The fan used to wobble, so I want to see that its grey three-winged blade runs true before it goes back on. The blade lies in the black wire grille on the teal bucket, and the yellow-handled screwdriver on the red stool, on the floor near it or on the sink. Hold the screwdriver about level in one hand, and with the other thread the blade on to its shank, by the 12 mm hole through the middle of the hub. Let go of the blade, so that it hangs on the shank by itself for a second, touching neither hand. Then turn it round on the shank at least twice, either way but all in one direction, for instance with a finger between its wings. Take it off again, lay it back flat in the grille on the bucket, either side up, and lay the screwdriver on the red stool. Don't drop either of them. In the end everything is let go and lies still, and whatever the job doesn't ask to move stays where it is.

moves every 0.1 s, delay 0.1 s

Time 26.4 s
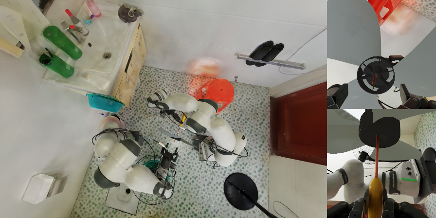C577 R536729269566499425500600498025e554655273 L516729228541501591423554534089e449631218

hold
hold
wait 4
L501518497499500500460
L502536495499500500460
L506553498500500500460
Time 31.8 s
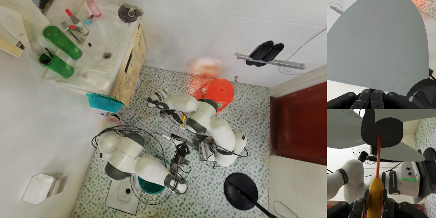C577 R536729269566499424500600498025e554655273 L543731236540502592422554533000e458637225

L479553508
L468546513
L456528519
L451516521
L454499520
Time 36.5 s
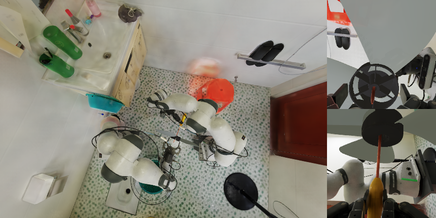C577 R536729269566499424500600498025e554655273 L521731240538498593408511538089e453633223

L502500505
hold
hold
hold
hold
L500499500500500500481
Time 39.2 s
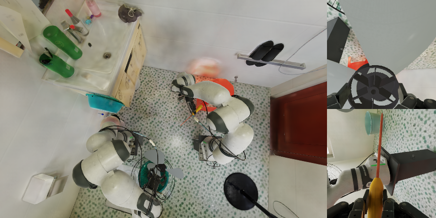C577 R573736298526551418497585552025e585628268 L486749173532576557412502548082e435621222

R547511533519514506490 L474515458479503514490
R546510533519514506490 L474516457478503513490
R547509533519514505490 L474515458478503513490
R546510533519514505490 L474515458479503514490
R546511535519514505490 L476519461481502513490
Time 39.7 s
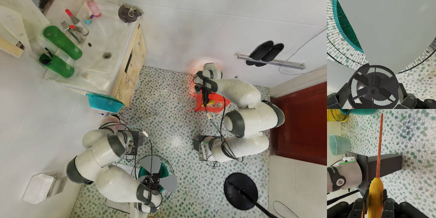C577 R596740315502576435506565576025e599620262 L474756152515596524415500552082e435620226

R545510534519514506490 L478524463482502512490
R545510535519514506490 L483534471486502509490
R545510535519515505490 L488540478489501507490
R544510535519515505490 L493551486494500504490
R544509535519514506490 L498556491497500501490
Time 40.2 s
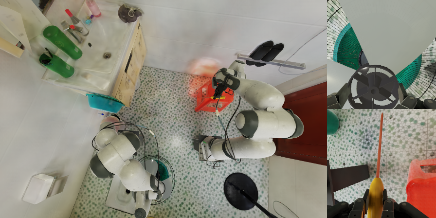C577 R620744334480593468525536590025e609617258 L465774139499600500416499555082e450630225

R545509535519514506490 L503555496
R545510536519515506490 L502550495
R545511538519514505490 L504538498
R544511538519514505490 L503532498
R535520531515511504490 L502522498
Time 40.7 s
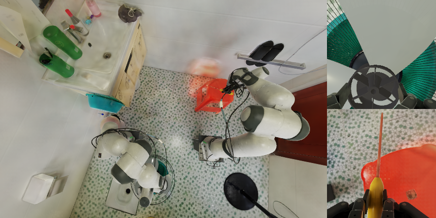C577 R645749353468594509548508588025e616620262 L465798139500600500417500555082e462645216

R526530524512508504490 L502517498
R511544513506504502490 L501511498
R503549507503502501490 L501509499
R499537503 L501505499
R500524504 L501502499
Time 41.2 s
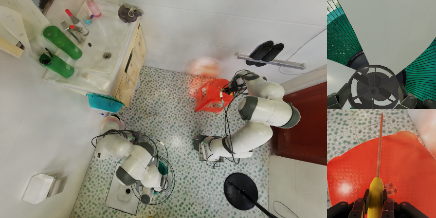C577 R651769358466592521554501584025e620628274 L465804138500600500417500555082e464649213

R501513502
R500514500
R500513500
R500509502
R500503502
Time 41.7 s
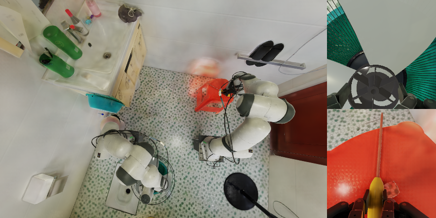C577 R651775359466591522554501584025e621632278 L465804138500600500416500555082e464650213

hold
hold
hold
hold
hold
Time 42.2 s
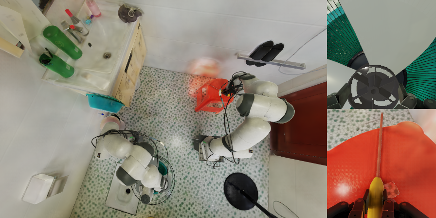C577 R651775359465591522554500584025e621632279 L465804138500600500416500555082e464650213

hold
hold
R500501500500500499535 L500500500500500500514
R500500500500500499535 L500500500500500500506
R500501500499500500535 L500500500500500500506
R499500499499500500525
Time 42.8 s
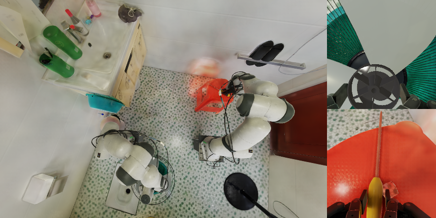C577 R651775359466591522554500584044e621632278 L465804138500600500416500555088e464649213

R502495498500500500516 L499496500
R504490498500500500507 L499491500
R506481495 L500480501
R508475493 L500471502
R511466490 L500461503
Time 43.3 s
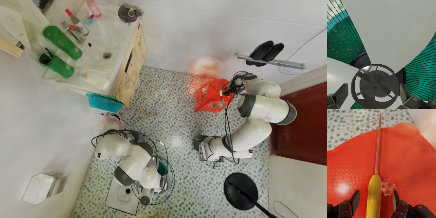C577 R654769358466591522554500584060e621629275 L466797138501600500416501555088e461645215

R513460488 L499456503
R510468490 L499465503
R506479492 L499477503
R502496496 L497493501
L499498501
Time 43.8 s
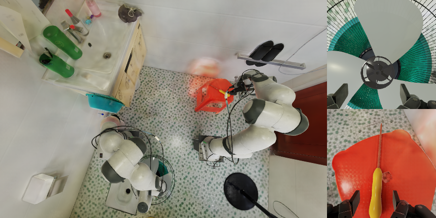C577 R659756355466591522554500584060e621623267 L465783138500600500416500555088e455635221

hold
hold
hold
hold
hold
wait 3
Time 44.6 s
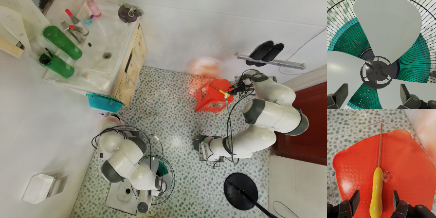C577 R659756355466591522554500584060e621623267 L465783138500600500416500555088e455635221

hold
hold
hold
hold
hold
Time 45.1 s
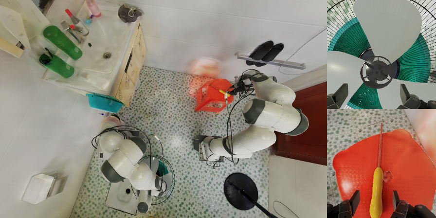C577 R659756355466591522554500584060e621623267 L465783138500600500416500555088e455635221

done
